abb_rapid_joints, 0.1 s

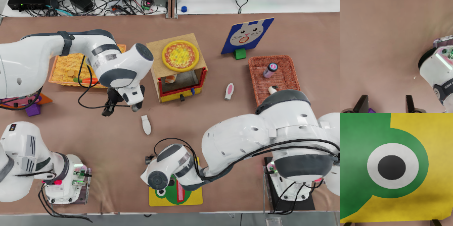R joints 82 37 7 -111 -47 140 -54, 63 74 2, 38 2 -92, -4 100 0, 84. L joints 92 5 -149 -133 12 92 38, 221 294 248, -21 55 -81, -95 7 29, 45. Camera -98 23 1034, 35 0 -94, -1 -100 -1
T_ROB_R: MoveAbsJ [81.9,37.2,6.9,-110.9,-46.6,140.3,-54.1], vmax, fine, tool0;
T_ROB_R: g_MoveTo 84.2;
T_ROB_L: MoveAbsJ [92.5,5.4,-148.5,-133.4,11.5,91.7,38.2], vmax, fine, tool0;
T_ROB_L: g_MoveTo 44.6;

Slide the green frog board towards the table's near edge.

T_ROB_R: MoveAbsJ [82.6,37.5,7.9,-110.6,-47.2,140.4,-56.3], vmax, fine, tool0;
T_ROB_R: g_MoveTo 84.3;
T_ROB_L: g_MoveTo 44.9;
